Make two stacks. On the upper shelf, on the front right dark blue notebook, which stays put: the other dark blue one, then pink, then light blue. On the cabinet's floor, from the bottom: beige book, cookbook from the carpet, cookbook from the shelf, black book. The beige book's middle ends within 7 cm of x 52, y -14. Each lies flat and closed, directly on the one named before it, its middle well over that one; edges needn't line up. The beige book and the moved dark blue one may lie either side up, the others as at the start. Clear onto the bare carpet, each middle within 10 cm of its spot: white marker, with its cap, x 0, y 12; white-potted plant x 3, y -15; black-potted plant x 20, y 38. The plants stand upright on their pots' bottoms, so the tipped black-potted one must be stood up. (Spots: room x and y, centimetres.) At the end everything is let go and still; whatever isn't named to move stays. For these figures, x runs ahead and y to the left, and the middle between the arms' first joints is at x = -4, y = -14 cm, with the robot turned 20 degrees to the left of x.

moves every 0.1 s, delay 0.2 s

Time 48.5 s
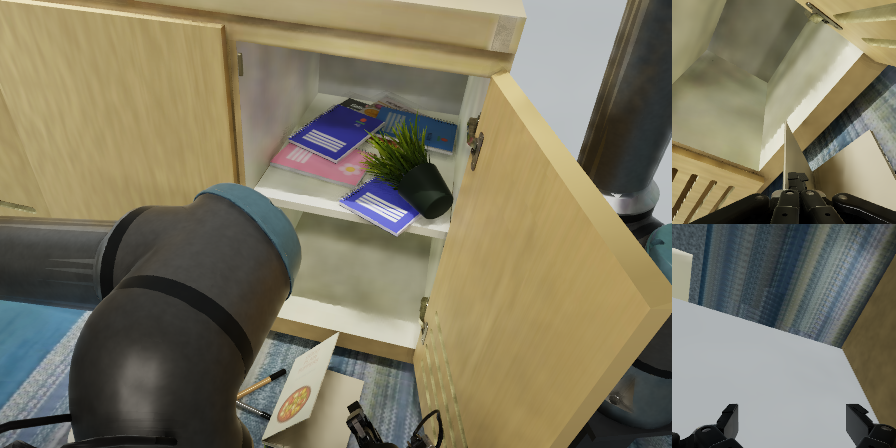C539 R688540444497588547400501491088 L519701362475532591552584485000

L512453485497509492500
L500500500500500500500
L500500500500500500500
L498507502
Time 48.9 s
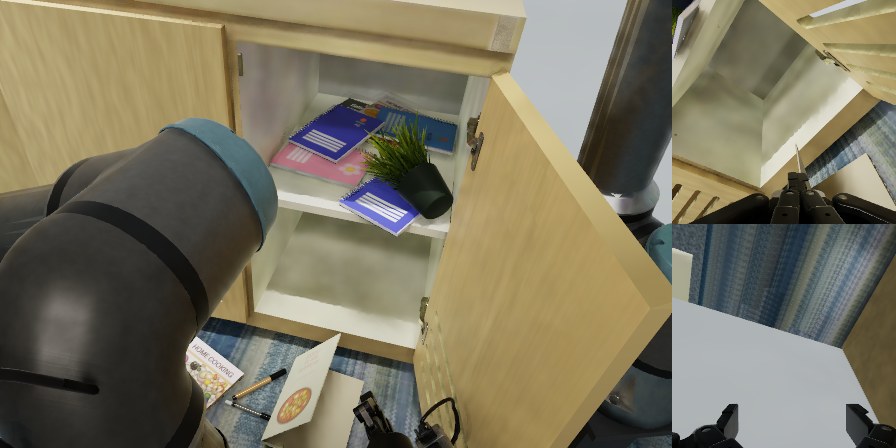C539 R688540444497588547400501491088 L523687358485536592557579478000

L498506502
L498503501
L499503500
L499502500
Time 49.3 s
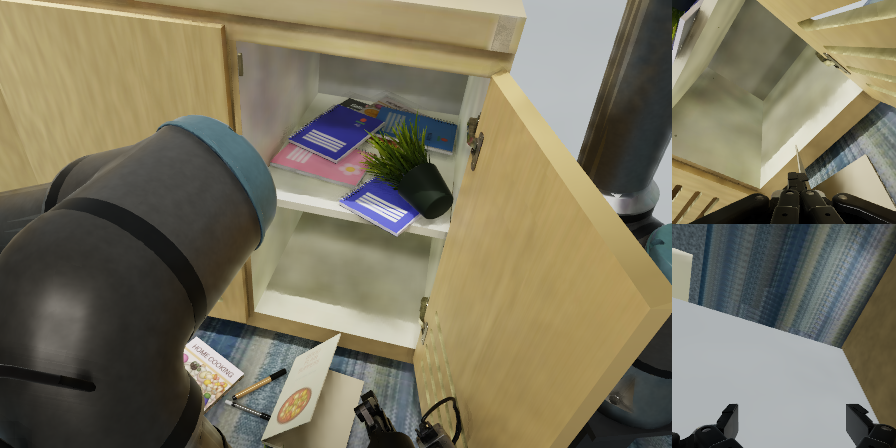C539 R688540444497588547400501491088 L523687358484536592557579479000

L494512496499499499526
L490521493497498498526
L474533493493494494526
L459542495489491491526
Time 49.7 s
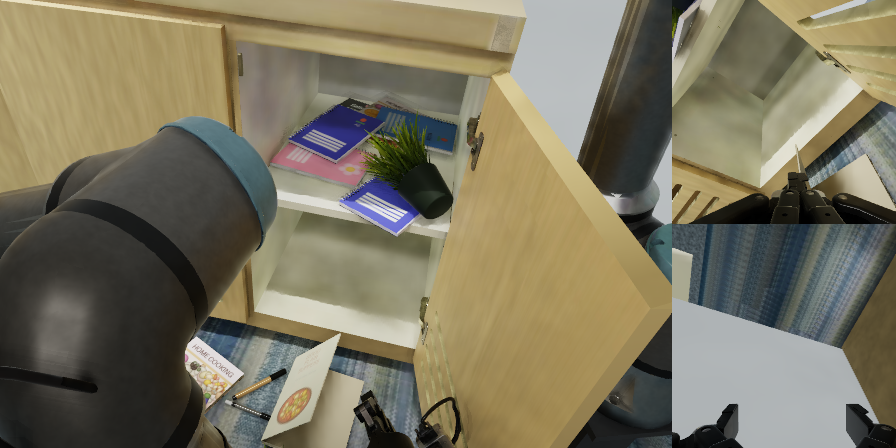C539 R688540444497588547400501491088 L523688358484537592558579479000

L446549497486487488516
L438554498484485486500
L440552501485485486500
L446549503486486487500
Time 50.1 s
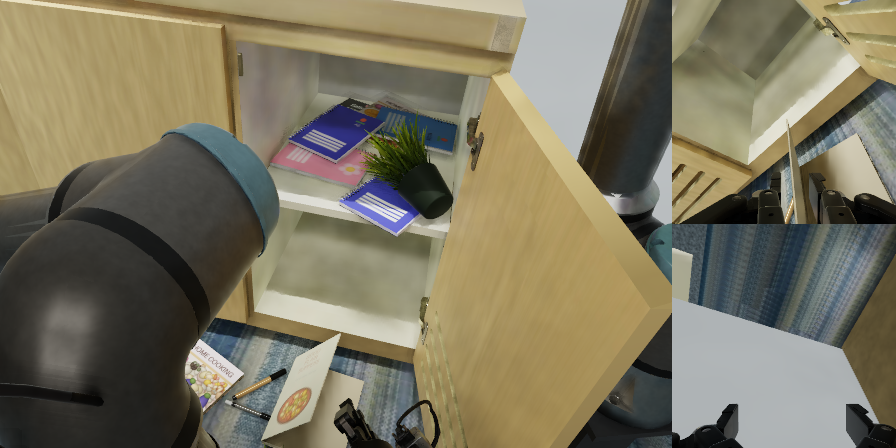C539 R688540444497588547400501491088 L513699357480546586565572477026

L458544509490489490500
L468541514493492493500
L478530513496495496500
L487520510498497498500
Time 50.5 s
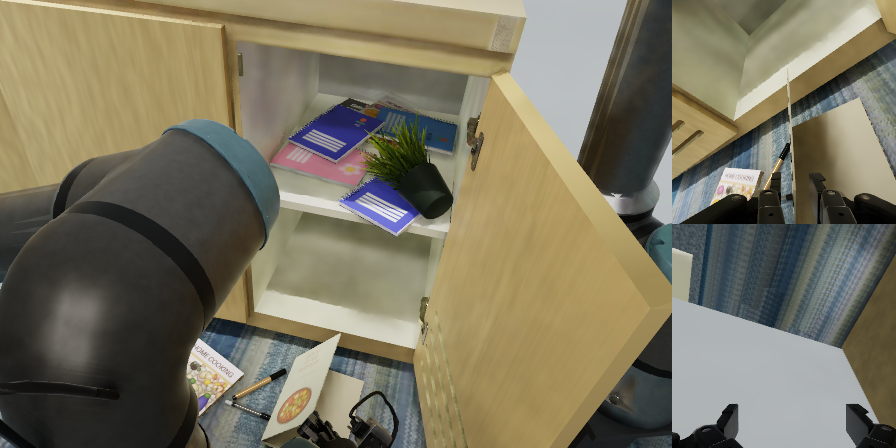C539 R688540444497588547400501491088 L501711358476557578575562477026

L492511506
L496506503
L497503501
L498502501
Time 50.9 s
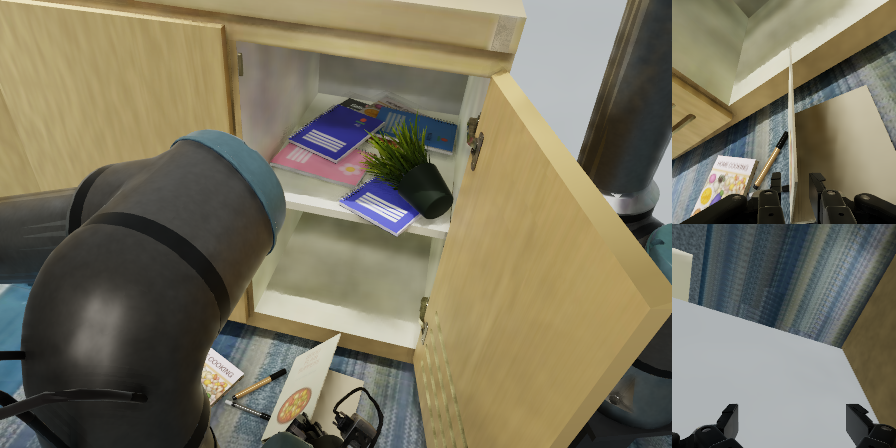C539 R688540444497588547400501491088 L498715360475559577577561478026

hold
hold
hold
hold
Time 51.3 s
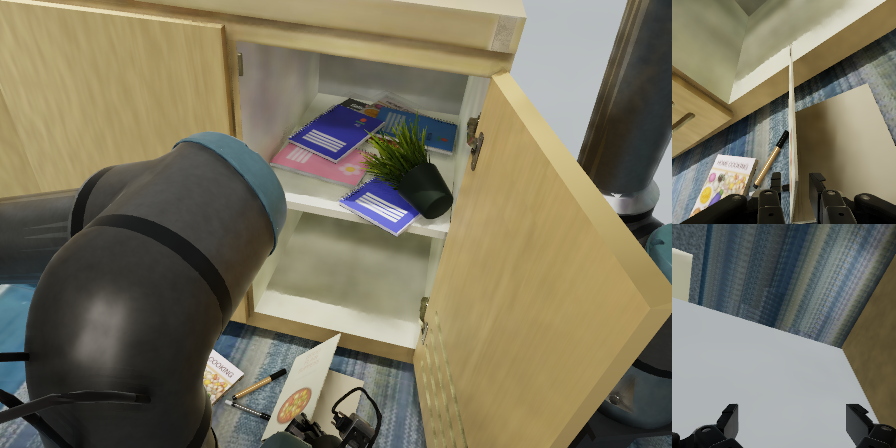C539 R688540444497588547400501491088 L498716361475559577577561478026

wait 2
L499505507
L497510514
L495515522
L494518527
L494519528
L494519527
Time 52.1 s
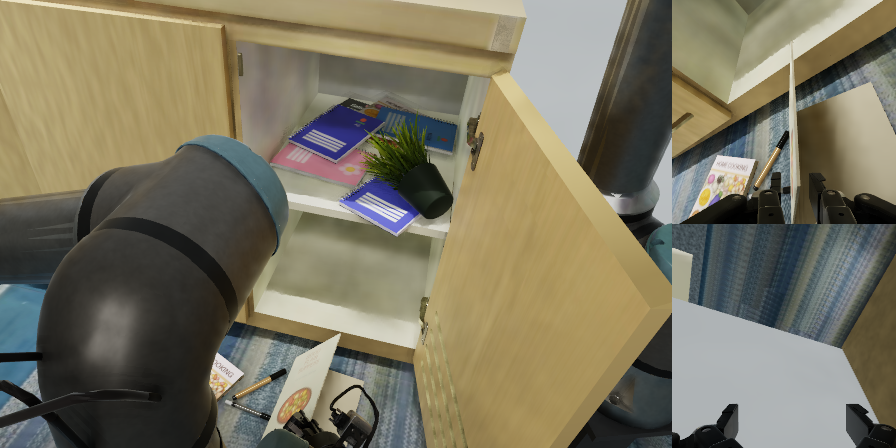C539 R688540444497588547400501491088 L497718364475559577576561478026

L496514520
L498509513
L499505507
L500502504
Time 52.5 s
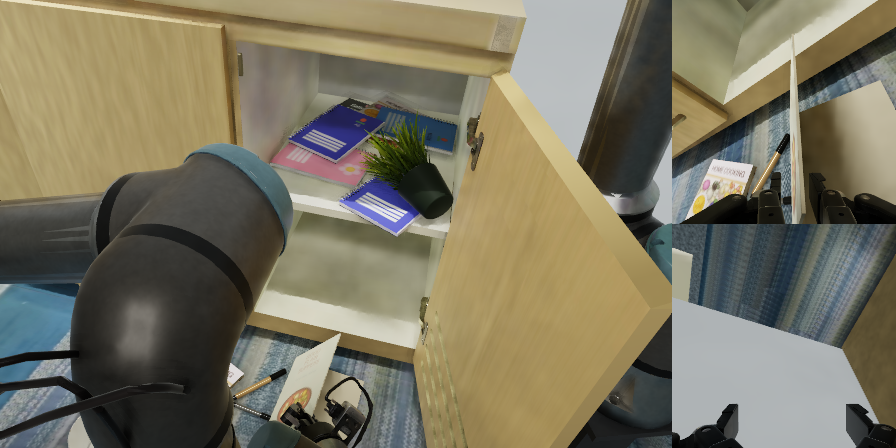C539 R688540444497588547400501491088 L495722370475559577576561478026

L501501502
hold
hold
hold
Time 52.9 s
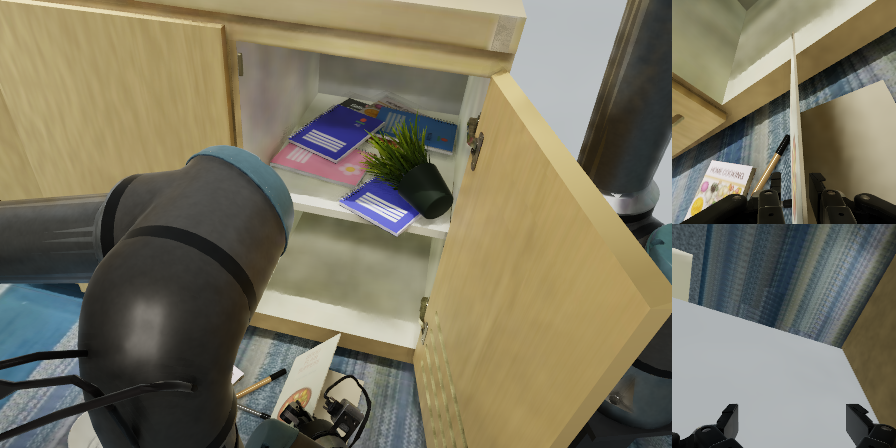C539 R688540444497588547400501491088 L495723371475559577576561478026

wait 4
L500500500500500500474
L500500500500500500474
L500500500500500500474
hold
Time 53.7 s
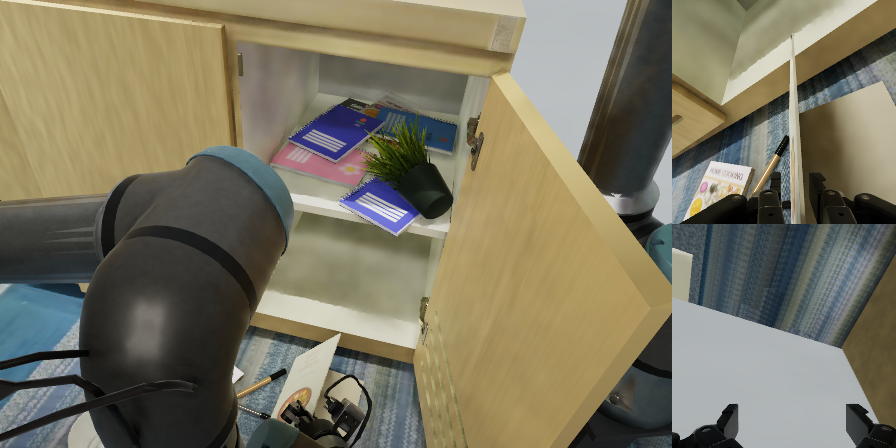C539 R688540444497588547400501491088 L495723371475559577576561478026

L500500500500500500483
hold
hold
hold
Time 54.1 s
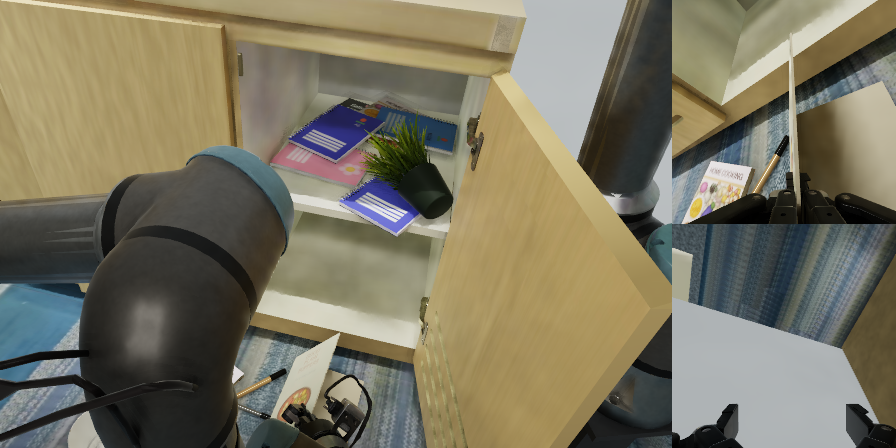C539 R688540444497588547400501491088 L495723371475559577576561478003

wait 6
L500493499
L501485499500501500497
L503471497500502501497
L506457496
L512442493501504503497
L517430490501505504497
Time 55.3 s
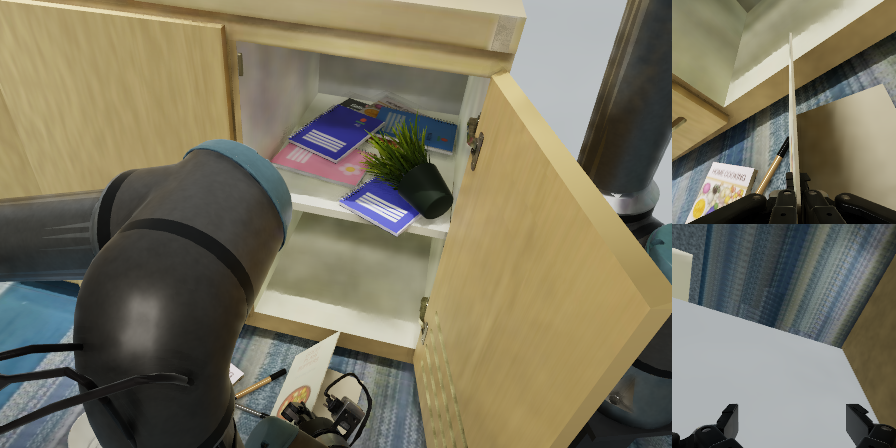C539 R688540444497588547400501491088 L495720371475559577576561478003

L526424485502507507497
L533422481503508509497
L540426476504510511497
L547431472504511511497
